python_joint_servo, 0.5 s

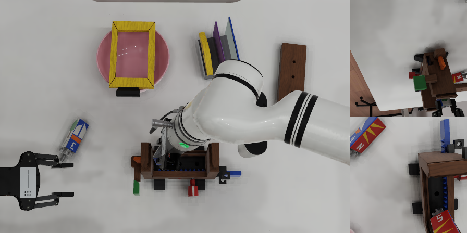R joints 76 101 -143 -66 -97 -63 -23, 327 28 135, -2 27 -96, -100 3 2, 28. L joints -10 -77 113 62 48 79 120, 265 185 206, 9 -88 -46, 99 4 11, 39. Camera 165 5 950, 27 0 -96, 0 -100 0
right.servo_j([1.319, 1.756, -2.501, -1.146, -1.691, -1.099, -0.408])
right.gripper.move(0.028)
left.servo_j([-0.179, -1.341, 1.972, 1.077, 0.845, 1.377, 2.087])
left.gripper.move(0.039)

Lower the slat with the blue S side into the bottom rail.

right.servo_j([1.265, 1.739, -2.495, -1.182, -1.693, -1.054, -0.439])
right.gripper.move(0.000)
left.gripper.move(0.040)
